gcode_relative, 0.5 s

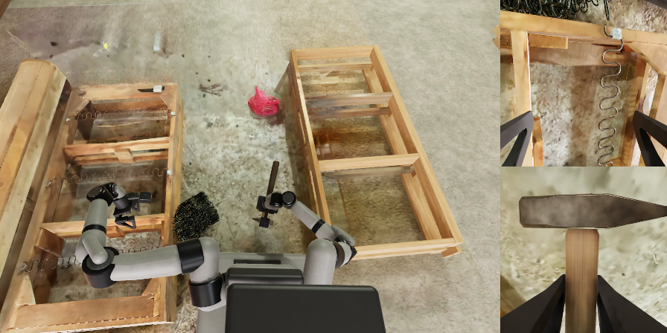R 416 -51 131, 14 3 -99, 20 98 6, 27. L 287 495 347, -31 -24 -92, -92 -15 35, 89. Camera -105 42 1448, 50 -1 -87, 1 -100 1

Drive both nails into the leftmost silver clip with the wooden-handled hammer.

T1 G91 G1 X13.6 Y-23.0 Z-71.7 A-2.2 B0.6 C-0.8 S0.0
